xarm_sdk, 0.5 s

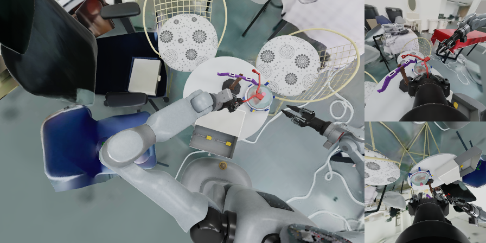R 496 -129 192, 43 73 -54, -72 64 28, 43. L 484 85 202, 31 -71 -64, -89 -46 8, 7. Camera 221 327 1141, 12 2 -99, 20 -98 0
right.set_servo_cartesian([495.6, -129.1, 192.5, 152.2, 52.7, -154.2])
right.set_gripper_position(362)
left.set_servo_cartesian([484.4, 84.9, 202.4, 172.8, -50.1, -57.3])
left.set_gripper_position(62)

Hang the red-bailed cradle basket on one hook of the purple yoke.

right.set_servo_cartesian([513.9, -105.4, 194.4, 161.0, 53.9, -141.9])
right.set_gripper_position(371)
left.set_servo_cartesian([499.7, 44.4, 189.8, 170.3, -45.6, -60.0])
left.set_gripper_position(0)
